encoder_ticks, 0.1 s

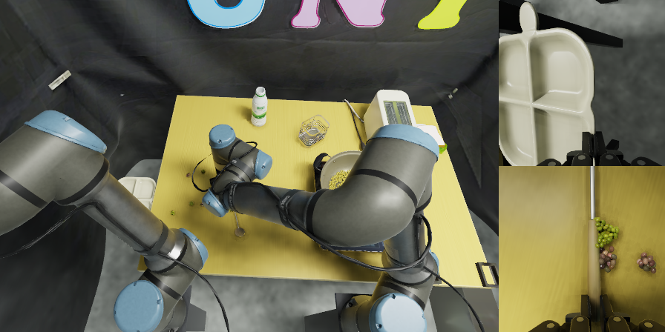R joints -32 -120 -101 -53 92 221, 414 131 17, -10 -3 -99, -28 96 0, 12. L joints -30 -117 -111 -68 73 242, 397 574 -7, 1 -50 -86, -2 86 -50, 5. Camera -37 54 986, 50 1 -87, 5 -100 2
1681,678,903,1441,3100,4567,12,1702,716,787,1270,2881,4799,5

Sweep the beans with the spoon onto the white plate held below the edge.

1694,669,920,1435,3102,4579,0,1702,716,787,1270,2881,4799,0
